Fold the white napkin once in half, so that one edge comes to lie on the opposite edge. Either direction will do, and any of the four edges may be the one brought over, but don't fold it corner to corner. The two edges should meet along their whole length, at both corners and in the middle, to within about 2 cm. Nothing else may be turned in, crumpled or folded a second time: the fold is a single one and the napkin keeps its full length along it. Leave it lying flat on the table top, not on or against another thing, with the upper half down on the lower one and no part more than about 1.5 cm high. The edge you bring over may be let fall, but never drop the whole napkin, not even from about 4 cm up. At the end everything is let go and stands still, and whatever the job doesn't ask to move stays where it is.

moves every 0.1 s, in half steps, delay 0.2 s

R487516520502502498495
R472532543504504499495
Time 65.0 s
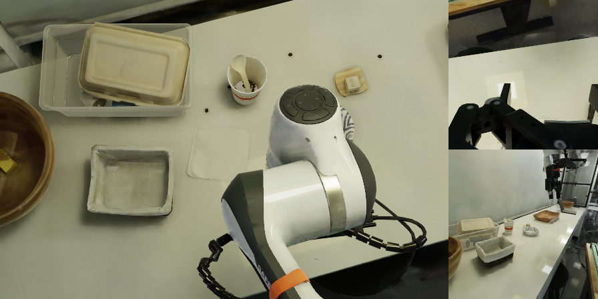C575 R525757281501596472401498489088e559664190

R472534543504504499500
R463544554504506497493
R455546563506508497493
R448548574506508497495
R456534557504508497500
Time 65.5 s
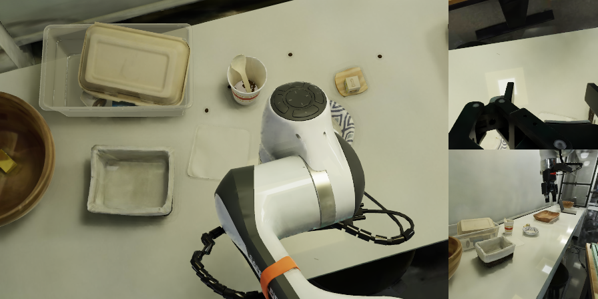C575 R522764288502597475400499490075e557663195

R456538559504508497494
R455542565506508497494
R450548572508508497494
R462536557506508497500
R460540559504508497493
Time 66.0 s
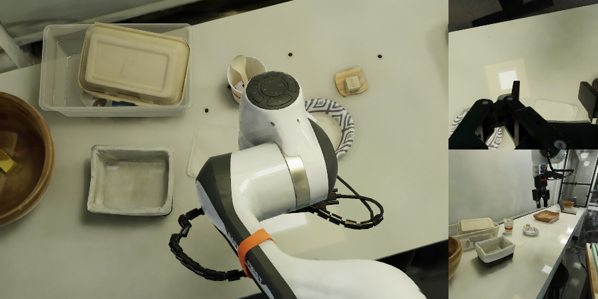C575 R515772297502598478400501494069e553664206

R459544563507508495493
R454552573509508495495
R464540558507506495500
R464546560507506495493
R463548564507508495493
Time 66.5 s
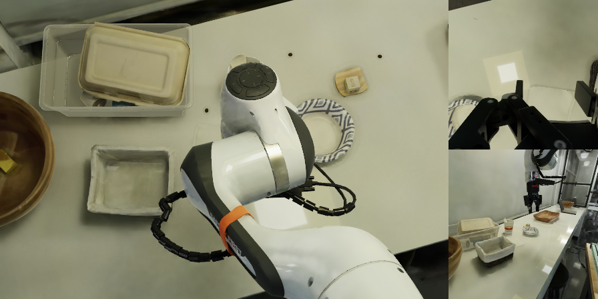C575 R508781306502598481400501498062e549666217

R458554571509508493493
R466542556507506495500
R464548560507506495493
R463552564509506495493
R458558571509508493495
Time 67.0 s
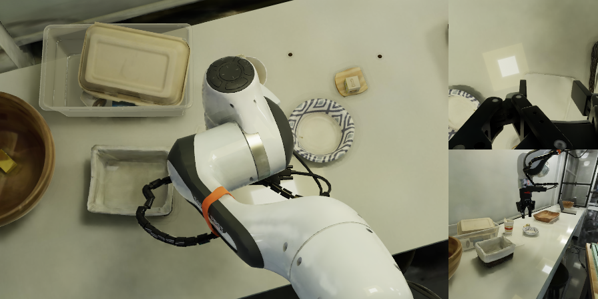C575 R503790315503599484400503501053e544670227

R466544556507506495500
R464550558507506495493
R463554562509508495493
R460562569511508495495
R469548554509506495500
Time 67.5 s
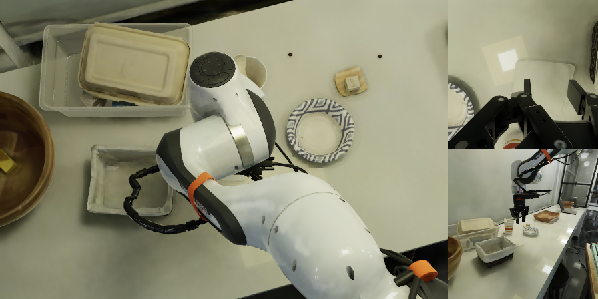C575 R497799323504599488400505504041e539675237

R466552556507506495500
R466556560509508495500
R463564568511508495500
R472550555509506495500
R472556555509506495500
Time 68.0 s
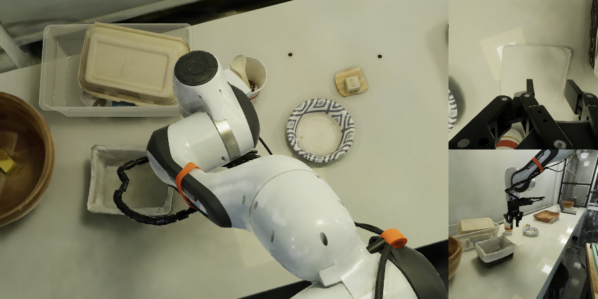C575 R491810331505600491400506508041e535682246

R474554555509508495500
R474552557509508495500
R475548553509506495500
R480536544509504495500
R485530540507504495500
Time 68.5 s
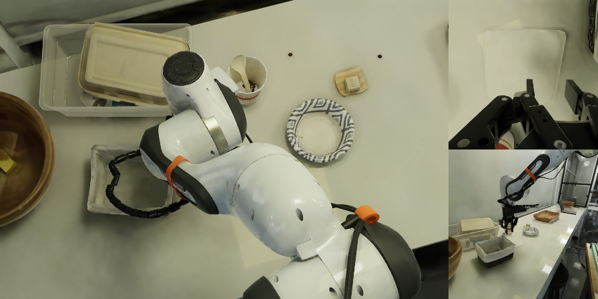C575 R487820338506600494401507511041e530689253

R487524535507504495500
R490520533507504495500
R490516531506504497500
R490516529506504497500
R492514527506504497500
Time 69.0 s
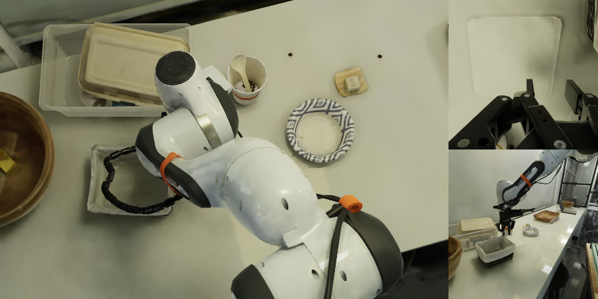C575 R485826342507600495401508512041e528695256

R492514527506504497500
R493512525506504497500
R495508522506502497500
R498504518504502497500
R500500516504502497500
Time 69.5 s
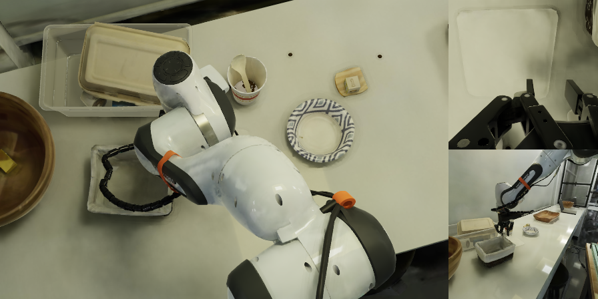C575 R483828344507600496401507514041e526697258

R500498516504502497500
R500496514504502497500
R500498514504502497500
R500498512504502497500
R500498512504502497500
R500498512504502497500
R500498512504502497500
R500498512504502497500
R499498510
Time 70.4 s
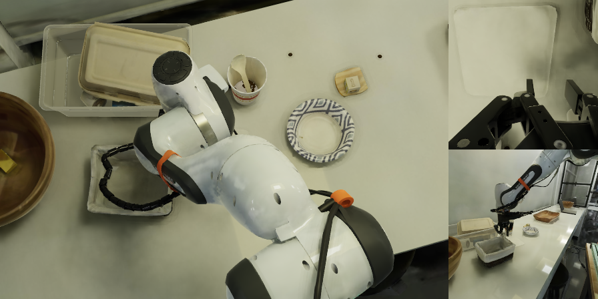C575 R483829344507600497401508514041e526698258

R499498508
R499500506
hold
hold
hold
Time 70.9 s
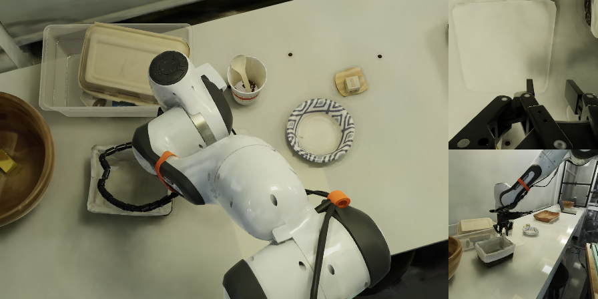C575 R483828346508600499401509515041e525698258

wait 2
R499508492
R496516485
R493528479
R493538475500498500500
R494542471
R496540469
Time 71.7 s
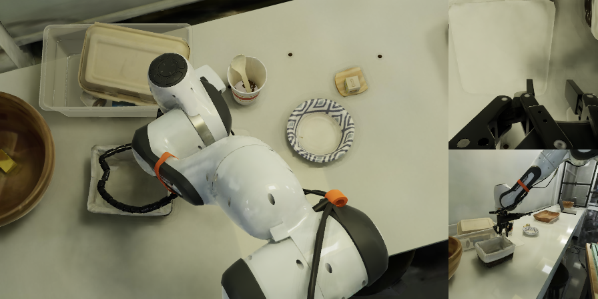C575 R482831345508600499401509515041e524699259

R499534476
R500528482
R504522488
R505518491
R505516493
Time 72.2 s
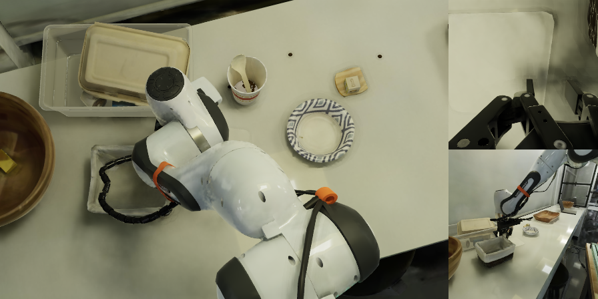C575 R481838342509600499401509514041e523702260

R505512493
R503512492
R505514493
R505514493500500500460
R505514493500500500460
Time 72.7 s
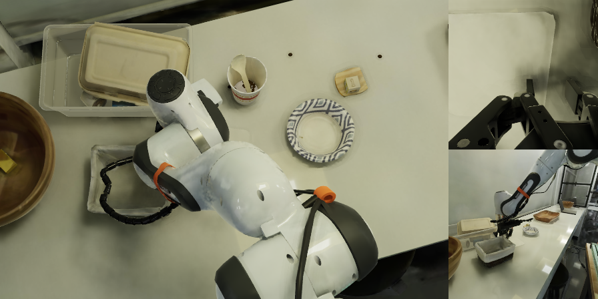C575 R481839342508600499401509514041e523703260

R505514493500500500462
R510514489498500498472
R510514489498500498482
R510512489498500498491
R510512489498500498491
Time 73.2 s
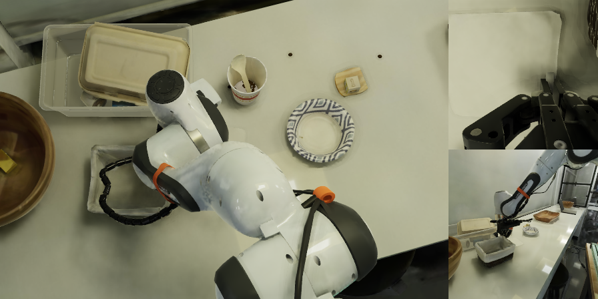C575 R480839342508600500401508514009e523702260

R510512489498500498491
R510512489
R510512489
R510512489
R510512489
R510492489499502506491
R510472489500504514491
R510460489502510529491
R510446487504516543491
R508434487507516553491
R508424485509516556491
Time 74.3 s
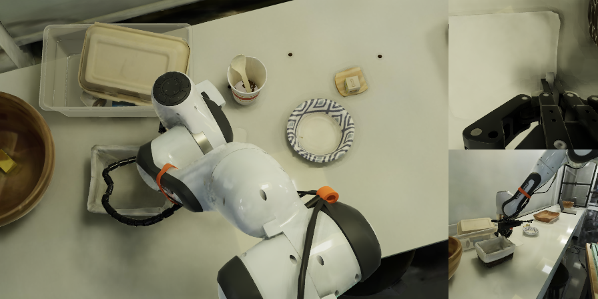C575 R481839343500600502402500519009e527700260

R506422483511516556491
R506424483513514554491
R504428482517514553491
R506434485519514551491
R510440487520516549491
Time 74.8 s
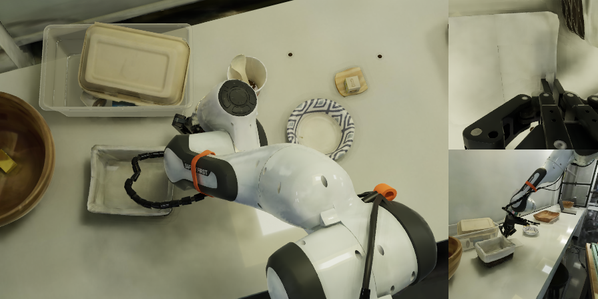C575 R481831342467594510411466530008e544695261

R511446491522516549491
R510456497524516550491
R510464503525518552491
R507472509524516548491
R504474515522516543491
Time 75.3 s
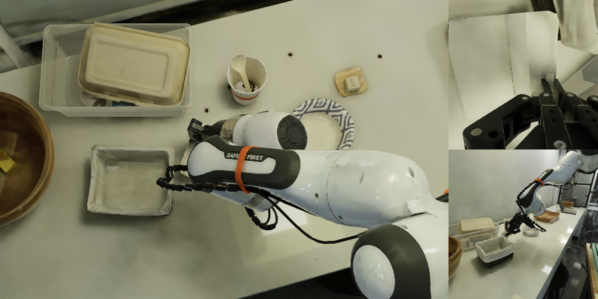C575 R483825339444579524428439533008e570700264

R497474520518510531491
R493472519513506520491
R493470519511502512491
R496468518509500505491
R500466518510500501491
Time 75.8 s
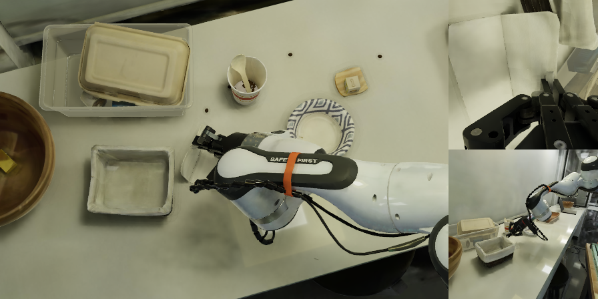C575 R483826338433566533443425533008e591718266

R506468519510500501491
R508472519508500501491
R508474517508500501491
R508476515508500501491
R508476515508500501491
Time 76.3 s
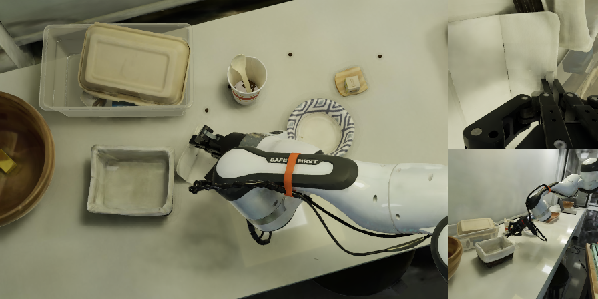C575 R482825339432565534443424533008e592719266

R508476515508500501491
R508474515508500501491
R508474515508498501491
R508478513506498501491
R509482511
R509482509
R507482509
R507482509
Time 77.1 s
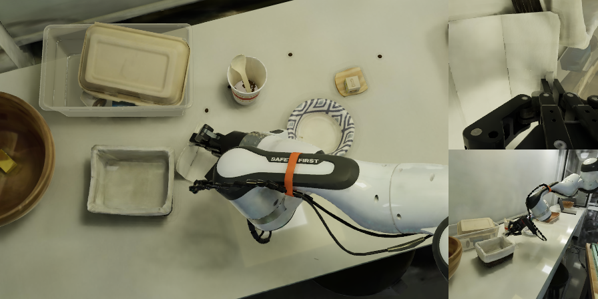C575 R482824339432565535443424532008e593719266

R507482509
R507482509
R507482509
R507486507
R505490505
R502496500
hold
R499500496
